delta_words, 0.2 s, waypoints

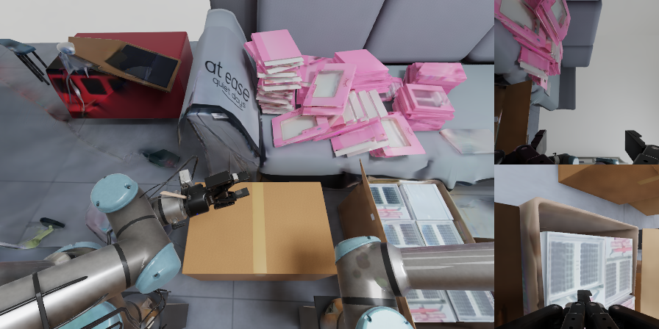R 849 817 20, -70 71 0, -71 -70 0, 0. L -2 507 258, 95 0 32, 0 -100 0, 87. Camera 778, -1 85 53, 100 1 0

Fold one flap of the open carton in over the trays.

R up 10 away 1 tipaway 0 open 1 L left 11 up 1 near 1 tipaway 0 open 1
